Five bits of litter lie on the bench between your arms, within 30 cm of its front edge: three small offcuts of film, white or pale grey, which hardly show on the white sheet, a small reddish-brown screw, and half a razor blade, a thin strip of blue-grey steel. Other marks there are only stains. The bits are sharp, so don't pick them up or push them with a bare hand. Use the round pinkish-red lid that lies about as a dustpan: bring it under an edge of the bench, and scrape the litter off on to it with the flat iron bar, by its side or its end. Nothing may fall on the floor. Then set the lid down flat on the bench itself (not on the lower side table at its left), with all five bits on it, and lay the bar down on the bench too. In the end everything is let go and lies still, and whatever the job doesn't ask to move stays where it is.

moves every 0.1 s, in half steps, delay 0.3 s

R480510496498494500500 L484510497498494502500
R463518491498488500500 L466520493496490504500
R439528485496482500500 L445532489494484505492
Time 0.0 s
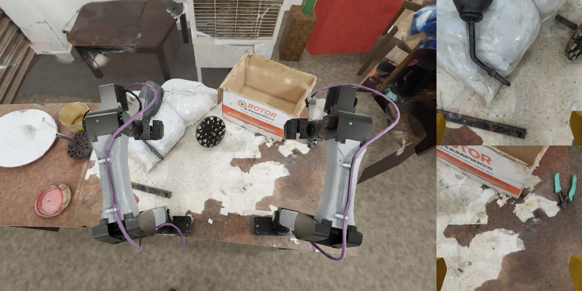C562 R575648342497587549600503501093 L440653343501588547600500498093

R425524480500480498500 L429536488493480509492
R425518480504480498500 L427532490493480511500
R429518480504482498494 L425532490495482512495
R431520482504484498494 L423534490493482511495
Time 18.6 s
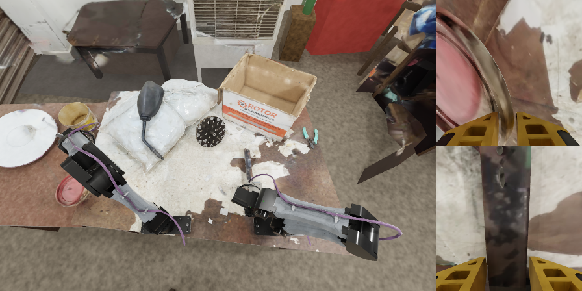C562 R540721290501599515600499500029 L366713318471589465572545553009

R474480518517548509490 L532454507507502517491
R475486516513536511490 L528458500507500517491
R479490516511524509490 L522458500507498517491
R482492521511516507490 L520458500507498515491
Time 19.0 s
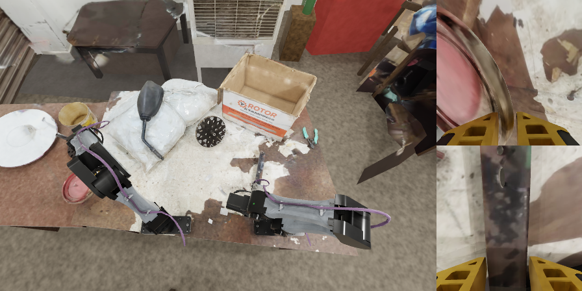C562 R540723289510598517596494474029 L373712320468589467573545551009

R486494519512510505490 L518458501507500515491
R492490519512506503490 L514460499505500514491
R498494520512504501490 L518460497505500514491
R505498518510502499490 L520460498505500514491
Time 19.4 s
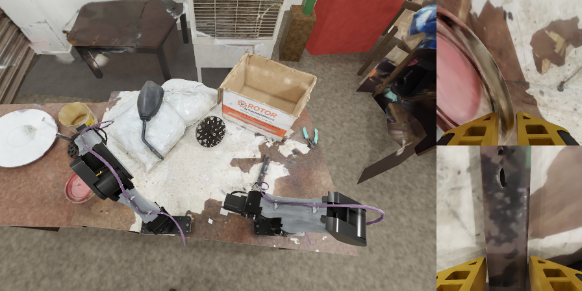C562 R537725288509598515592497462029 L376711321468589467574545550009

R506500519510502499490 L518460495505500514491
R509498517508502499490 L512460495505498514491
R513498515508502497490 L508462495505498514491
R515496513506502495490 L506464495505498512491
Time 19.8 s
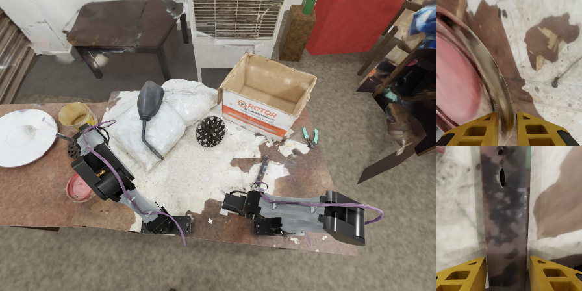C562 R535725289506599515592500461029 L378711321467589468574545550009

R515496513506502495490 L506464495503498512491
R517496511506500495490 L506464495505498512491
R517494511507500493490 L506464495505498512491
R517494511507500493490 L506464495505498512491
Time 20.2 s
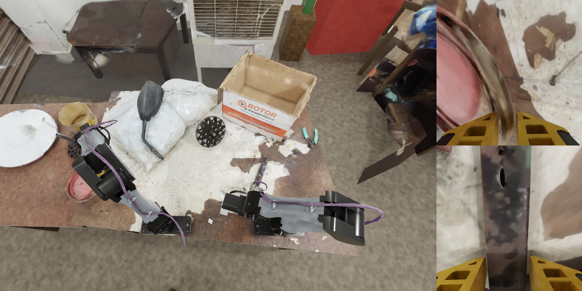C562 R534726289505599516592502461029 L379710321467589468574545550009

R517494511507500493490 L506464495505498512491
R517494511507500493490 L506464495505498512491
R517494511507500493490 L504466496503500512491
R517494511507502493490 L502474496501500510491
R517494511507500493490 L500486494497500508491
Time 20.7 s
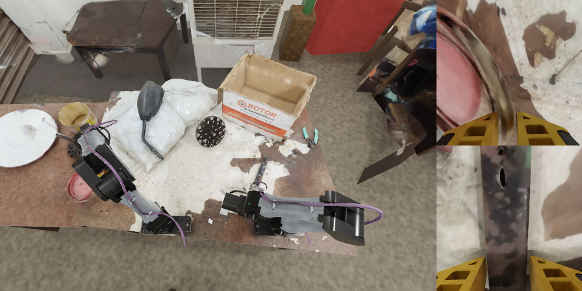C562 R534726289505599516592502461029 L379710321466589469573546550009

R517494511507500493490 L499494492
R517494509507500493490 L498494494
R517494509507500493490 L498492496
R517494509507500493490 L498494496
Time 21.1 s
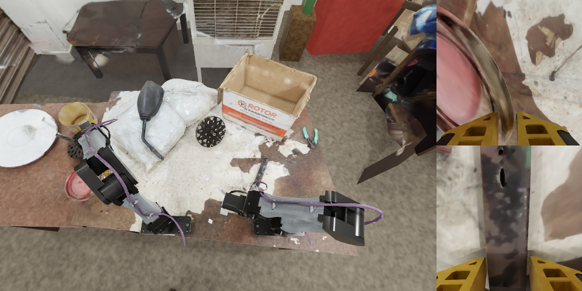C562 R535726289505599516592502460029 L380707322463588471572547552009

R517494509506500495490 L498494494
R517494509506500495490 L498494494
R517494509507500493490 L497494494
R515494509506500495490 L497494494
R515494509506500495490 L497494494
R515494509506500495490 L497494494
R515494509506500495490 L497494494
R515494509506500495490 L498494496
R515494509506500495490 L500494496
R511494507506500495490 L500496498
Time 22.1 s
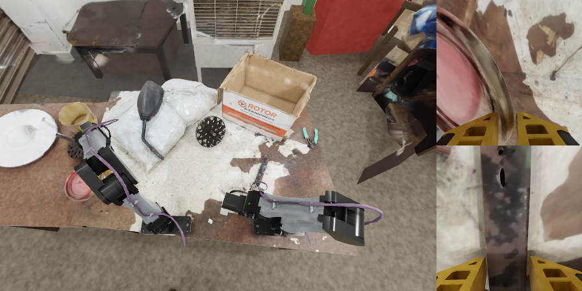C562 R535726289505599516592502460029 L380706321463588470571548551009

R503494506 L500496498
R498496506
R496496506
R496496506
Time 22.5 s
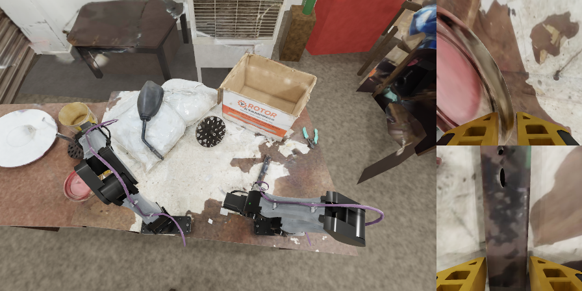C562 R537726290508598517591500460029 L379706321462587470571549551009

R496496504
R494502503498498504490
R494508503492498503490
R483512493492494503490
R477510488494492505490
R473510490495494508490
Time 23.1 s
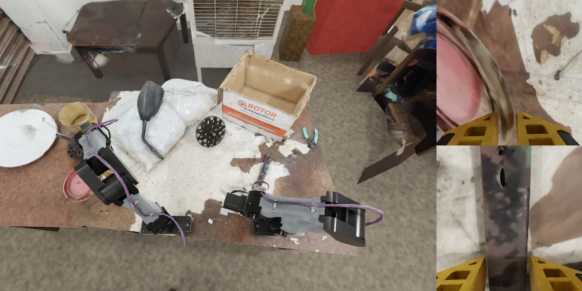C562 R538726290509598517591499459029 L379706321461587470571549551009

R475510490495496508490
R475514492495496508490
R500500500500500500490
hold
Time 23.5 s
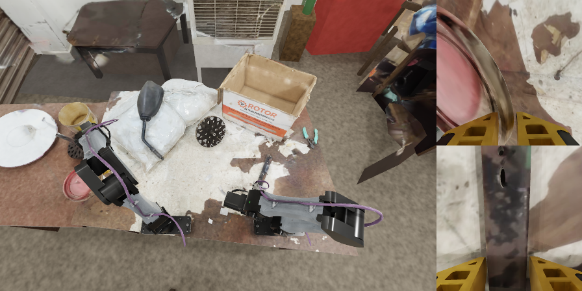C562 R538726290510598517592497460029 L379706321461587470571549551009

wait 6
R486502503498496502490
R473508508496492504490
R459512507496486506490
R442508503495482512490
R428506492495480514490
R421504479495480516490
R417500463494480520490
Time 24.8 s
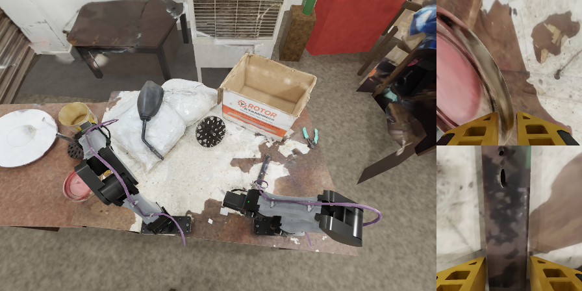C562 R538726291512598517593495463029 L379706321461587470571549551009

R416500451492484521490
R423502439488488523490
R431506436488492521490
R437504433487494517490
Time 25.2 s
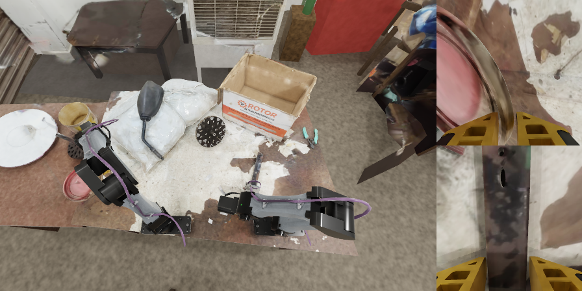C562 R535726289514597520596491474029 L379706321461587470571549551009

R444502429487496515490
R442502429485494513490
R442502429483494513490
R437504433483492511490
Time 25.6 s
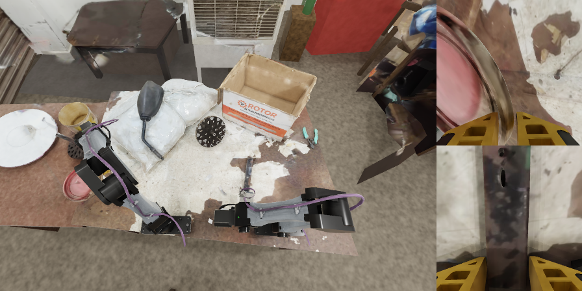C562 R529726283509597522599495484029 L379706321461587470571549551009

R435504434483490511490
R431502438483488511490
R427500442483488511490
R424502450483488511490
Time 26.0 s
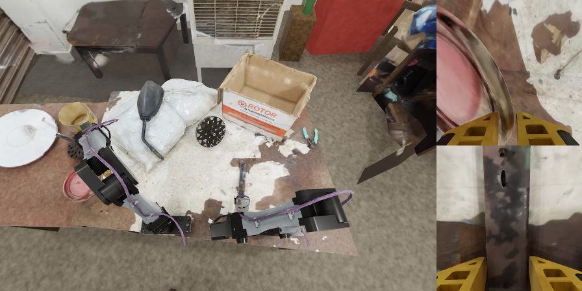C562 R525726276507597523599495491029 L379706321461587470571549551009

R421500455483488511490
R437504463483490511490
R441508465483490509490
R442506467483488509490
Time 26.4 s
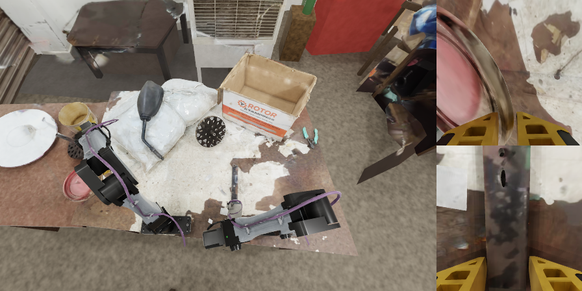C562 R519726273506597523600495496029 L379706321461587470571549551009

R439510467483488509490
R442512467483492511490
R444514469483492511490
R444510467483492511490
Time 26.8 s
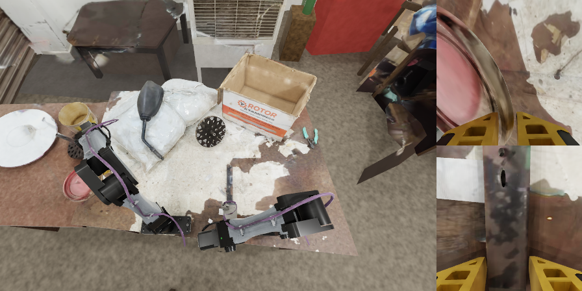C562 R515726272505597523600494500029 L379706321461587470571549551009

R441508467483492513490
R437504467483492513490
R441508467483494513490
R448508470483494511490
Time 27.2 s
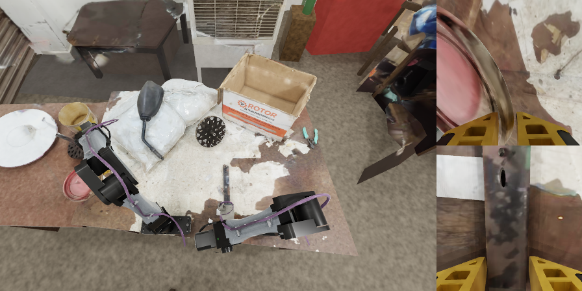C562 R513726271506597523600493503029 L379706321461587470571549551009

R458506468483496511490
R462506471483496509490
R462508469483496509490
R500500500500500500490
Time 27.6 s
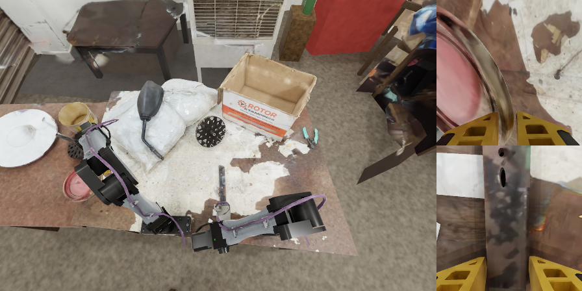C562 R510726271504597523600495505029 L379706321461587470571549551009

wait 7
R512492503498504504490 L522500500500506500491
R525482508495506510490 L542500499500512500491
R544470524495502512490 L566498497502520500491
R553460538495498512490 L572492502504524502491
R534466531495496508490 L546492504506518502491
R539472537498486502490 L542496507506516502491
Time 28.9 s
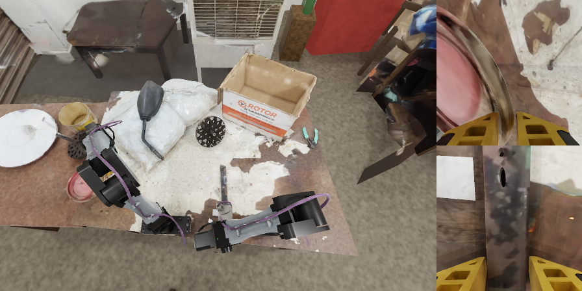C562 R513726272503597523600496505029 L384706320461587470573549547009

R545474544500474498490 L544500508504518500491
R544476546500474498490 L546504506504516500491
R540480545500462498490 L555500509506520500491
R530488545500452498490 L564498505506522500491
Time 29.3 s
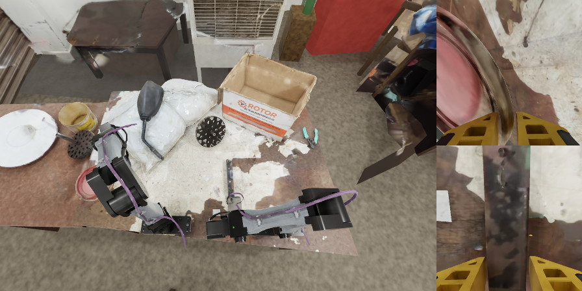C562 R519721278498598521600501506029 L394705319458587474578549539009

R524492546500442502490 L578500502504526500491
R518492546500438504490 L582500503504524500491
R508492547500434506490 L582500499502522500491
R502492548499432508490 L583502493500520498491
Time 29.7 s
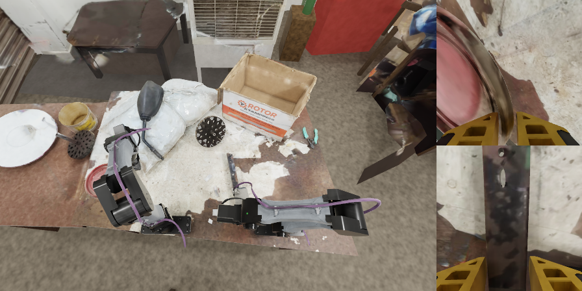C562 R528719286498598520598498519029 L405705319455587481583549528009

R494490554499430512490 L583502489500518498491
R487488557501428516490 L583500487500518498491
R481486565503426518490 L586502483500516500491
R472486570504424522490 L586504481500516500491
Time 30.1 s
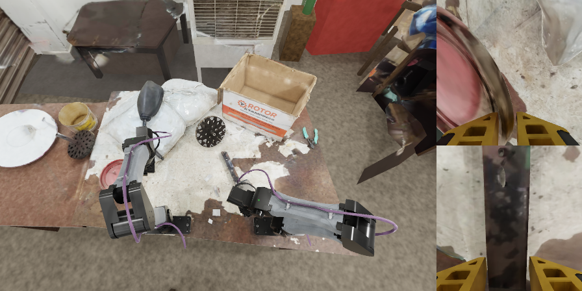C562 R536719294498599517591495541029 L419704320452587491586549513009

R460486551502436524490 L560504481498506498491
R454486552502436524490 L556504477498506498491
R451482558502436526490 L562504475498508498491
R453480554500444526490 L562504475498510498491
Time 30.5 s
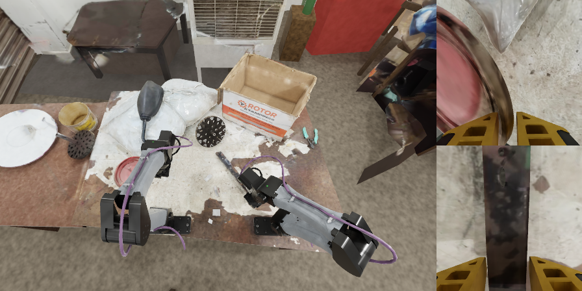C562 R542720303497599514579494561029 L433704320450587500587550498009

R459478561502446526490 L567506469498508498491
R459480563502444526490 L569510464496508498491
R459480563502446526490 L569510462494508498491
R460480569506448527490 L570512456494508498491
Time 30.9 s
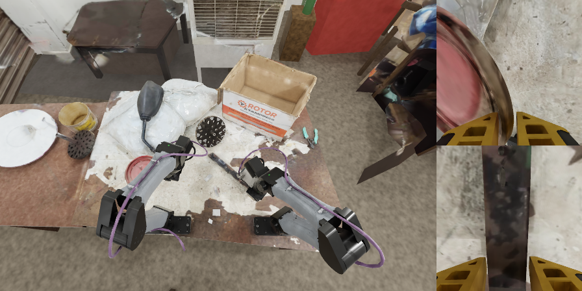C562 R543720309494599510565496576029 L444704319450586507586550489009

R462480569506448527490 L568514451492506499491
R462482573506448527490 L573516448492508501491
R462482577508450527490 L575516446492508501491
R462484577508450527490 L573514448492508501491
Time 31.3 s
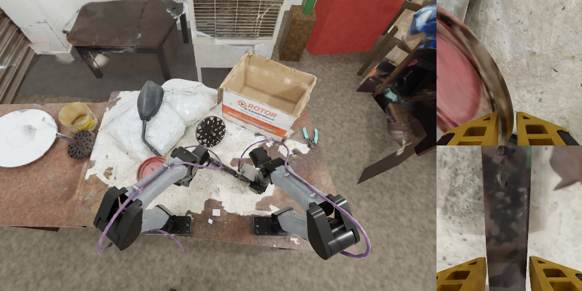C562 R545720316491600504549501587029 L456704315452587515584550479009

R463484579508452527490 L575512448494506500491
R461482565510462527490 L555504462
R463484565510464527490 L557504463496500500491
R463486565508462527490 L561504461494504502491
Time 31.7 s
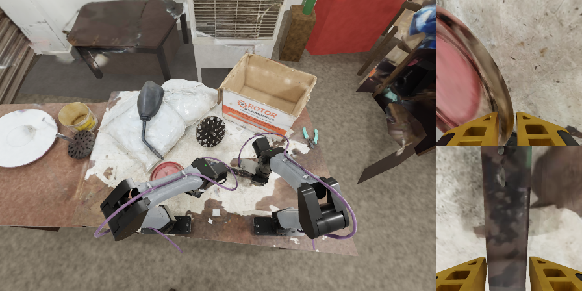C562 R546721324490599499531504595029 L468707308454586520580550467009

R463486579506462527490 L574508454494510503491
R463484565506470527490 L555506462494504503491
R463488559506470525490 L553506462494504503491
R465492557504468524490 L557506461496506504491
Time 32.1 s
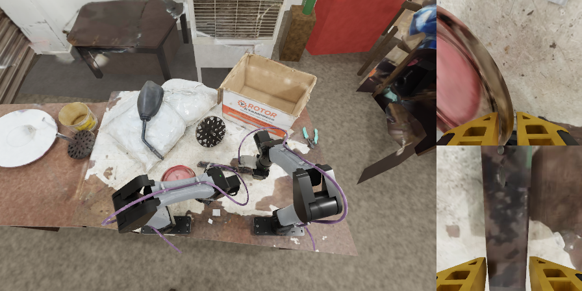C562 R546721331489599497516504599029 L479708303457587525577549460009

R466494567502464524490 L572508454496512504491
R467492556502472524490 L553508462494506503491
R469500538502480522490 L548508458494506503491
R470506522500486520490 L550508450496508506491
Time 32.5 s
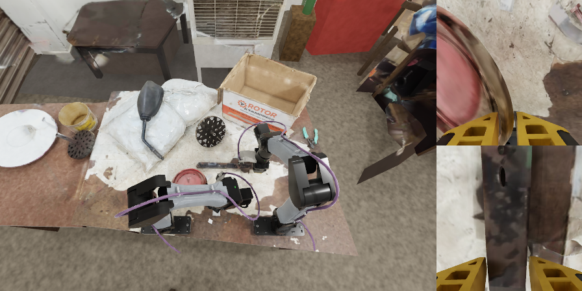C562 R546722339489599496502504600029 L489710298460587529573549453009

R470514522501488518490 L563510439496512506491
R470512524501490516490 L546510450496508506491
R474510524503492514490 L529510444495506508491
R476510522505494512490 L522508434495506508491
